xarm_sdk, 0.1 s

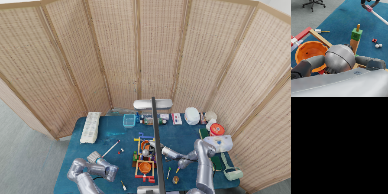R 379 -1 139, -39 80 -46, 90 44 0, 55, tips -14 91 128, -23 141 135, -28 81 85, -45 83 78, -63 85 73. L 363 368 75, 18 -15 -97, 66 75 1, 16, tips -6 94 116, 14 114 144, 16 84 79, 34 90 74, 51 88 66. Camera -97 30 1247, 69 -3 -72, -4 -100 0
right.set_servo_cartesian([378.8, -0.8, 139.5, -179.7, -62.4, 115.7])
right.set_gripper_position(445)
right.move_thumb(-14.3, 90.7, 128.3)
right.move_index(-23.1, 140.6, 135.0)
right.move_middle(-28.2, 81.5, 85.3)
right.move_ring(-45.1, 82.5, 77.8)
right.move_little(-63.1, 85.3, 72.5)
left.set_servo_cartesian([362.9, 368.1, 74.9, 179.6, 13.4, 138.4])
left.set_gripper_position(129)
left.move_thumb(-5.6, 94.2, 115.7)
left.move_index(14.4, 114.3, 144.1)
left.move_middle(16.3, 84.2, 79.4)
left.move_ring(34.2, 89.6, 73.7)
left.move_little(51.5, 87.6, 66.3)

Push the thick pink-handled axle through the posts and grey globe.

right.set_servo_cartesian([378.8, -1.0, 139.5, -179.7, -62.4, 115.7])
right.set_gripper_position(92)
right.move_thumb(-14.4, 90.3, 128.6)
right.move_index(-23.1, 140.1, 135.0)
left.set_servo_cartesian([368.5, 362.2, 88.4, 180.0, 13.0, 129.0])
left.set_gripper_position(0)
left.move_thumb(-5.6, 94.2, 115.8)
